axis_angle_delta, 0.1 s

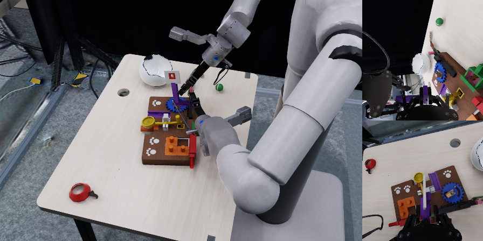R 376 -28 188, 55 17 -82, -5 -97 -23, 31. L 341 -11 142, 44 -85 -31, -20 24 -95, 9. Camera 167 853 984, 17 -67 -72, -97 -24 0

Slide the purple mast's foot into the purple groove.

right position: 0.3 0.1 -0.5; rotation: 0.01 -0.13 -0.99 0.4; gripper: 3.1
left rotation: -0.05 0.68 0.73 0.1; gripper: 0.0
